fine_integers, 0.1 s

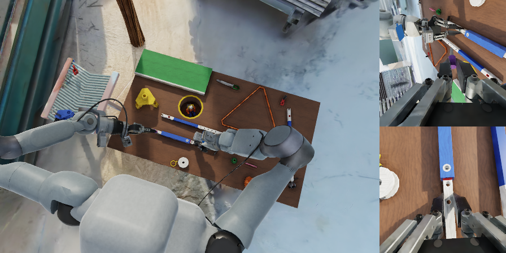R 361 -37 169, -1 49 -87, 100 1 -1, 14. L 323 151 345, 26 -82 -51, -10 50 -86, 10. Camera 115 -83 1541, 23 7 -97, 30 -95 0
36054,-3744,16854,-19224,-19418,-4914,1394,32322,15059,34495,-3290,25583,-14546,1009

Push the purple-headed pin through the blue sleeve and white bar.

36055,-3738,16844,-19230,-19425,-4912,0,32538,14510,34496,-2398,25550,-14464,0
